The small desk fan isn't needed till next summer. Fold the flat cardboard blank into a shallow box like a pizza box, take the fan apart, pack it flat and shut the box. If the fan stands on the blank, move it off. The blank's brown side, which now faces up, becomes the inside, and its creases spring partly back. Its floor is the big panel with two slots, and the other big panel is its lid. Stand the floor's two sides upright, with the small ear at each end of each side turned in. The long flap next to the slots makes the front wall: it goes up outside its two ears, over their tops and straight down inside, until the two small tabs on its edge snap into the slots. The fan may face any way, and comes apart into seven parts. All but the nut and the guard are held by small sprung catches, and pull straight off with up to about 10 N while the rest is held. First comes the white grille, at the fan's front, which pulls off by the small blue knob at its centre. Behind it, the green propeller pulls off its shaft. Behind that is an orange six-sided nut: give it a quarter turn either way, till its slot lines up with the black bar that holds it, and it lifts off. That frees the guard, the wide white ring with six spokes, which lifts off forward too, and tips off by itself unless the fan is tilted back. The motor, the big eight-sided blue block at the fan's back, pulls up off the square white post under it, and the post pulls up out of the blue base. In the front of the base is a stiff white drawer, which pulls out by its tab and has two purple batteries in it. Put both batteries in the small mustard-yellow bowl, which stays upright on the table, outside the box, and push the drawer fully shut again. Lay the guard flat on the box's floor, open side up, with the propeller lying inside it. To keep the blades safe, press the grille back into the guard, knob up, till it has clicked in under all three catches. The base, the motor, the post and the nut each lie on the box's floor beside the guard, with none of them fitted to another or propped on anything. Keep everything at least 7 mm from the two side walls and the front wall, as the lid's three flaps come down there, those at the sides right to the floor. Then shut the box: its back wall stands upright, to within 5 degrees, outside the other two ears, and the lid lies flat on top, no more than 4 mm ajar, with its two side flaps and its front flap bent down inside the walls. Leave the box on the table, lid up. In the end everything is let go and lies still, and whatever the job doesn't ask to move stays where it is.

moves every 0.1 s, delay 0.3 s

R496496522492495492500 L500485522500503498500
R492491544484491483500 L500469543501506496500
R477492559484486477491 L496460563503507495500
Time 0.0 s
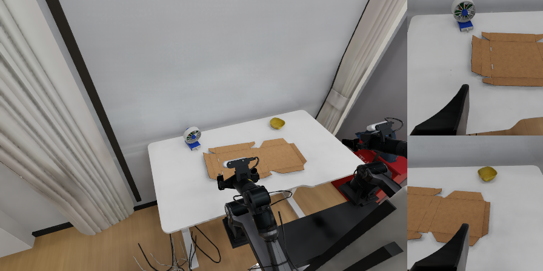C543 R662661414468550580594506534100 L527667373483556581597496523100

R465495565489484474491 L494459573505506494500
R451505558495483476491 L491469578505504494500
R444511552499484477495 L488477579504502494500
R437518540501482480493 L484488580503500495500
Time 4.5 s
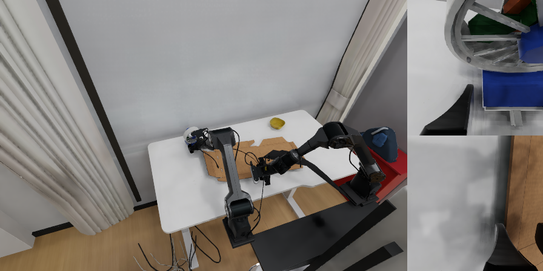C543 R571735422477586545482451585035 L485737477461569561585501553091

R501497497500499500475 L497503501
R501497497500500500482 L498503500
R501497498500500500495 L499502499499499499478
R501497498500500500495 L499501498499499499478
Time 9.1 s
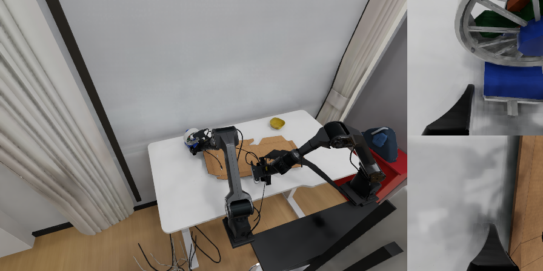C543 R572734422477586546482450585049 L486735472454570555578501563090

L494507505
L495507504
L496506503
L497505503
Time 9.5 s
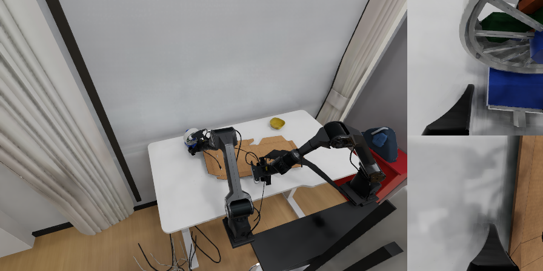C543 R572734422477586546482450585049 L484737473453569555577501564090

L498504502
L499503501
L499503500500500500477
L499503499500500500477
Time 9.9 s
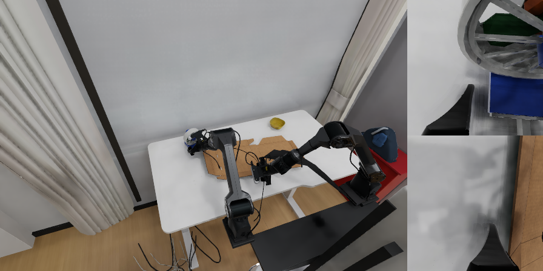C543 R572734422477586546482450585049 L483738475453569555577501564090

L499503499500500500489
L499502500
L499502499
hold
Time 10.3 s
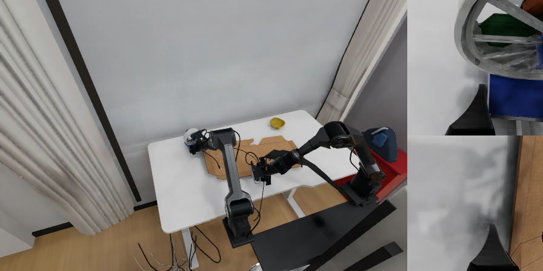C543 R572734422477586546482450585049 L483738475453569555577501563068

L500500500500500500478
L500500500500500500478
L500500500500500500481
L499500500500500500481
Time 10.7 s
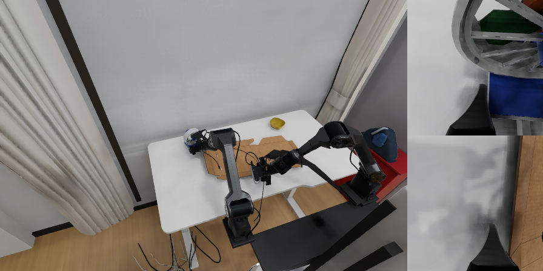C543 R572734422477586546482450585049 L483739475454569556578501563067

L500500500500500500481
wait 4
L500500499500501500490
L500501499500503500490
L500501498500505500514
L500501497500505500505
L500501497499504500489
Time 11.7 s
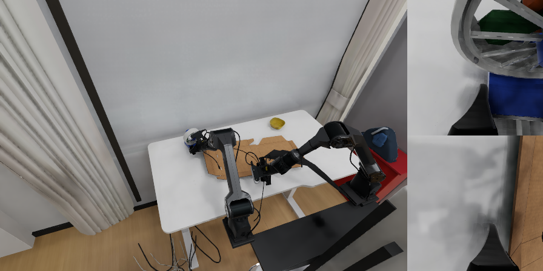C543 R572734422477586546482450585049 L483739475454569556578501563066

L501500498499502500485
L501499498499501500493
L501499498500501500493
L501499498500500499493
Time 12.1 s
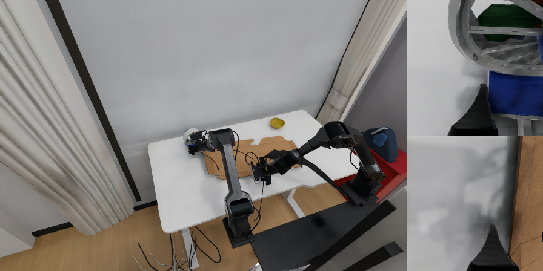C543 R572734422477586546482450585049 L483739475456569558581502559065

L501499498499500499481
hold
hold
hold
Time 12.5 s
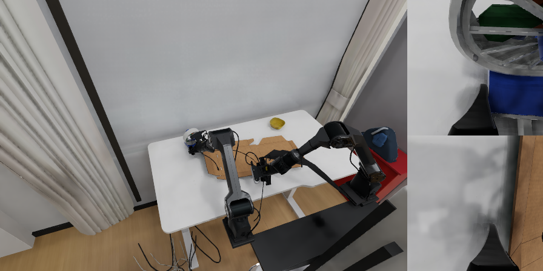C543 R572734422477586546482450585049 L483739475457569558581502558065

hold
hold
hold
hold
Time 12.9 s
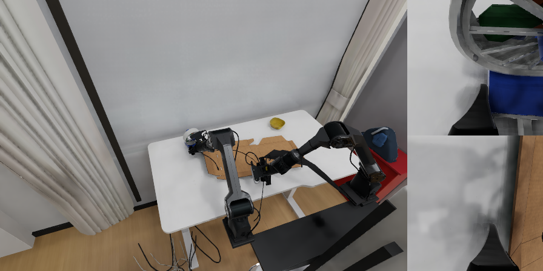C543 R572734422477586546482450585049 L483739474457569558581502558065

hold
L499491500
L498482499
L495477498
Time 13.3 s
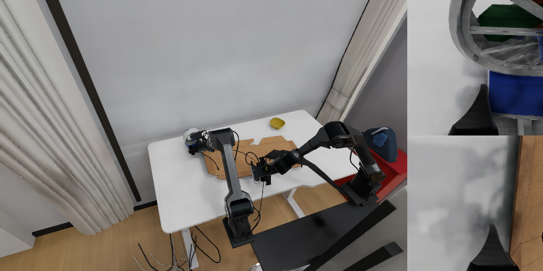C543 R572734422477586546482450585049 L483739474457570558581502558065

L492471500
L478473495503496503490
L466476489504492504490
L470481491504492504490
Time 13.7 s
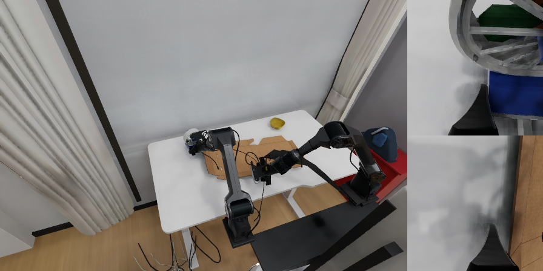C543 R572734422477586546482450585049 L484738472459573556581501558065

L469484486504491504490
L468485481504490504490
L476484489504493504490
L480483483504489505490
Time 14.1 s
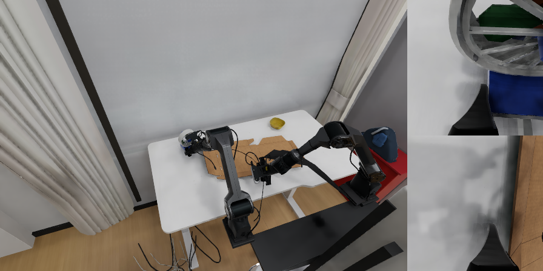C543 R572734422477586546482450585049 L477735466456573552577501564065

L483483475504484505490
L487483482505486505490
L492485478505484505490
L497485474504482505490
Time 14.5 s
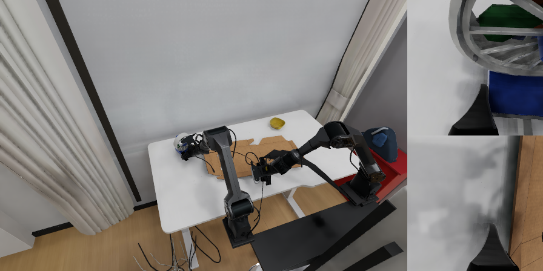C543 R572734422477586546482450585049 L471736458451574547571502571065

L498485476504484505490
L499486473504482505490
L499487469504481505490
L499487474504484505490
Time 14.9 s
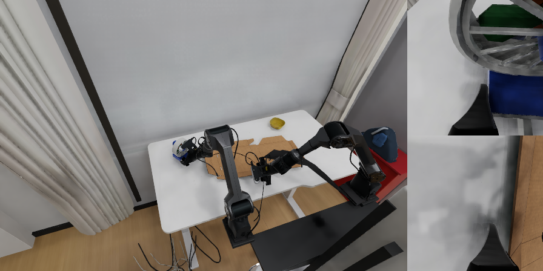C543 R572734422477586546482450585049 L471735447443573537557503582065

L499488471504482505490
L499488467503481505490
L499487472503484505490
L499489469503483505490
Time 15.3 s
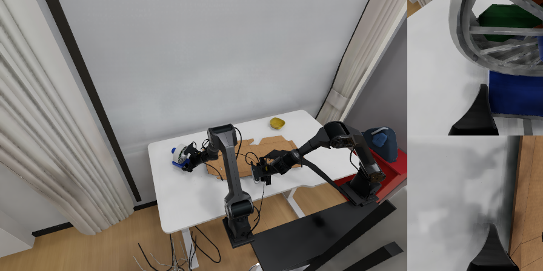C543 R572734422477586546482450585049 L473735436436572526541503591065

L500490466503482505490
L500490471503484505490
L500491468502482505490
L500491465502481505490
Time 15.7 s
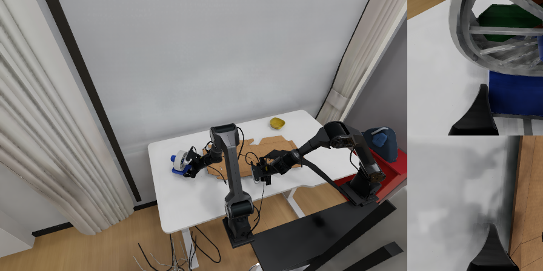C543 R572734422477586546482450585049 L474734424432572513523504597065

L500491469501484505490
L500494471501486505490
L500496475501490505490
L500497479501492506490
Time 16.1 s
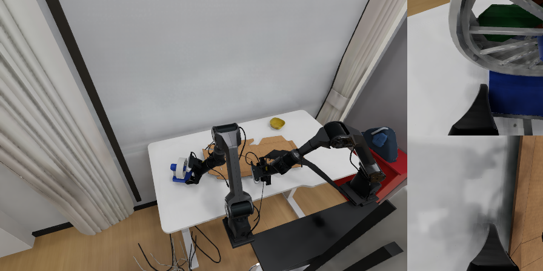C543 R572734422477586546482450585049 L476734413430572500504503600065

L498496486501495506490
L497498490501497505490
L497501492500499505490
L497503493499500505490
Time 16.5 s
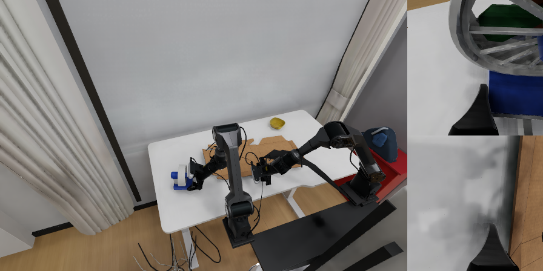C543 R572734422477586546482450585049 L478735404430571492492503600065

L497503494499501505490
L497501496499502505490
L496501499499502505490
L495502500499502505490
